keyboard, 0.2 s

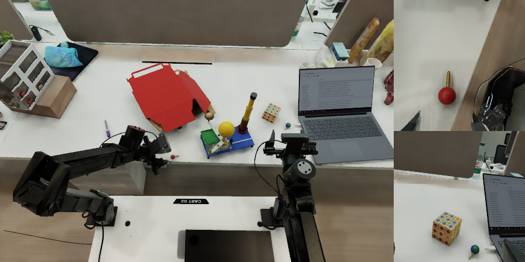R 327 691 424, 11 2 99, 98 -16 -11, 90. L -109 840 397, 65 72 24, 35 -1 -94, 43. Camera 869, 1 85 53, 100 -2 0

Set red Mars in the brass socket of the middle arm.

L> r2 w1 x1
